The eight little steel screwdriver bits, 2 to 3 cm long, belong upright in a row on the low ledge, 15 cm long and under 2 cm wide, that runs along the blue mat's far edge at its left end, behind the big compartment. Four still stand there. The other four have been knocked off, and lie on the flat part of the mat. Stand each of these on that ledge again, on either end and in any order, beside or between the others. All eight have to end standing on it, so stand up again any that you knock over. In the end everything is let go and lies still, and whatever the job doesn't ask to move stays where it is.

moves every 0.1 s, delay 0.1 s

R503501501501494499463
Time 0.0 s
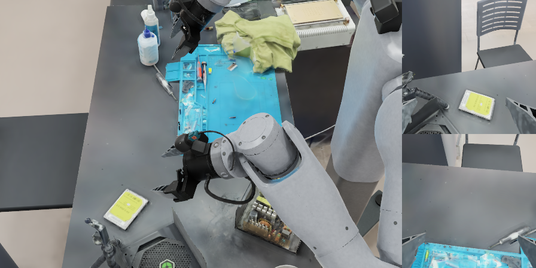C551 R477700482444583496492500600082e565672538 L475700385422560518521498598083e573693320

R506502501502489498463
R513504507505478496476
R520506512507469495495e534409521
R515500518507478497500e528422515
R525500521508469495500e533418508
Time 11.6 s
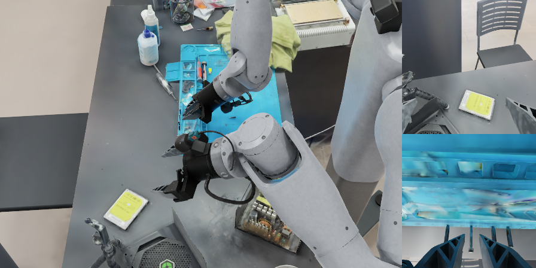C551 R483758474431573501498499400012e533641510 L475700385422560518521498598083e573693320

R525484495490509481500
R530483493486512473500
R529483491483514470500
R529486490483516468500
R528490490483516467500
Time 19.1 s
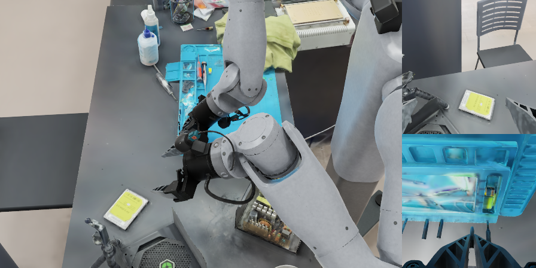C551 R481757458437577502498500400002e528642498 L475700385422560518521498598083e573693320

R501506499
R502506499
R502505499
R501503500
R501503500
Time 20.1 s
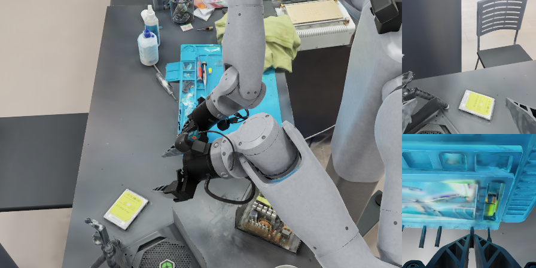C551 R480759458436577502497500400002e527643498 L475700385422560518521498598083e573693320

R500500500
hold
hold
hold
hold
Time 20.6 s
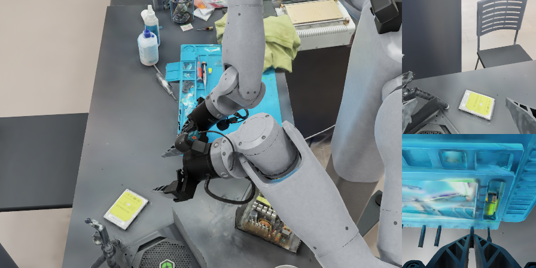C551 R480759458437577502498500400002e527643498 L475700385422560518521498598083e573693320

R500500500500500500514
R500500500500500501508
R500500500500500501505
hold
hold
hold
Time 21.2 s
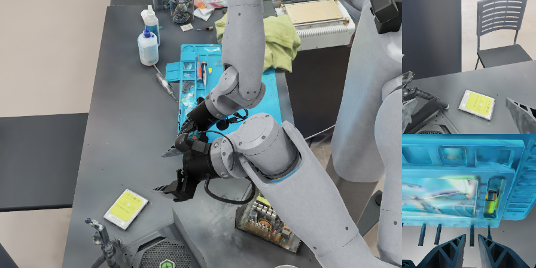C551 R480759458436577502498500400010e527643498 L475700385422560518521498598083e573693320

hold
R502500500
R503498500
R506495500497503499500
R507492500494506500500
R511489502488513500500
R516489503482518499500
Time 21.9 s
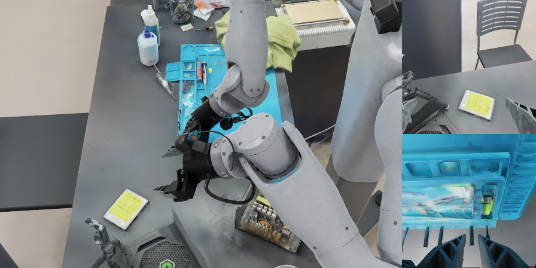C551 R483757458436577501491494401010e529644502 L475700385422560518521498598083e573693320

R520489506474525499500
R523491510470531498500
R525493513467534497500
R525495514466534498500
R525498517466535498500
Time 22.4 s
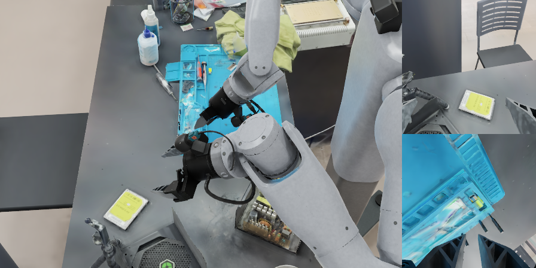C551 R493751460436577493449451430010e543653524 L475700385422560518521498598083e573693320

R526500519467535497500
R527501520467535497500
R528503520467535497500
R529506521467534496500
R529507520468534496500
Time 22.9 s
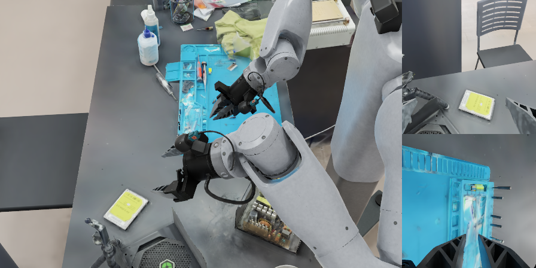C551 R504749466432572486427432509010e571669541 L475700385422560518521498598083e573693320

R528507521469534496500
R528507519468533497500
R525509520468533497500
R525512520469533497500
R520515517472530497500
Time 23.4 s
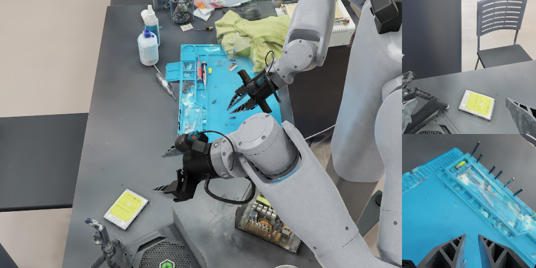C551 R515751474426566486454465582010e586669545 L475700385422560518521498598083e573693320

R516519514476526497500
R507517509482520498500
R504516504487514498500
R500510501493507499500
R500507501498503500500
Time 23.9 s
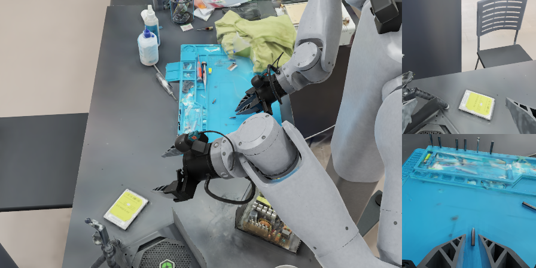C551 R520758478424564491488499599010e588671545 L475700385422560518521498598083e573693320

R499503501
R500502501
R499501502
R499501502
R499501502
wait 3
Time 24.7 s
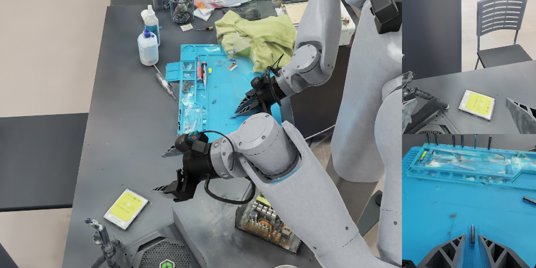C551 R520760478423564492489500599010e587672544 L475700385422560518521498598083e573693320

hold
R499501501
R498503501
R497504500
R497504500
R497504500500499499500
R497503500
R497502500
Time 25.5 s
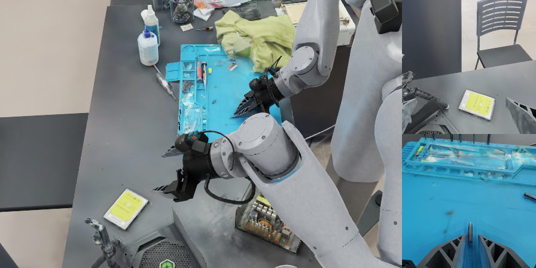C551 R519762479424565492489500599010e586673544 L475700385422560518521498598083e573693320

R498502499
R498502499
R498502499
R498501500
R499501500
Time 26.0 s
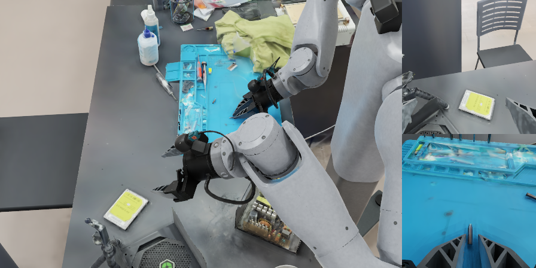C551 R518763478424565492489500599010e586674544 L475700385422560518521498598083e573693320

R499502500
R499502500
R500500500
R500500500
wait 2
R500500500500500500490
